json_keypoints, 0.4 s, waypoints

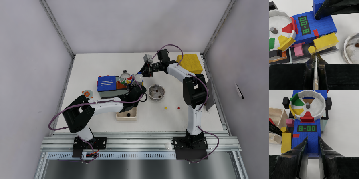R 412 -1 172, -10 97 -22, 99 11 5, 16. L 328 18 144, 92 -11 -37, -13 -99 -3, 0. Camera -177 15 966, 51 2 -86, 0 -100 -2
{"right": {"points": [423.4, -117.0, 198.8, 393.9, -2.6, 171.3, 429.5, 1.4, 173.1]}, "left": {"points": [216.8, 31.3, 187.7, 326.3, 8.2, 143.2, 328.9, 28.0, 143.9]}}

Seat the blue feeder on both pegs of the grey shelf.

{"right": {"points": [420.1, -118.7, 202.0, 400.3, -3.4, 173.4, 420.1, -1.4, 174.7]}, "left": {"points": [228.2, 25.6, 191.3, 337.8, 0.4, 148.4, 340.7, 20.1, 148.8]}}
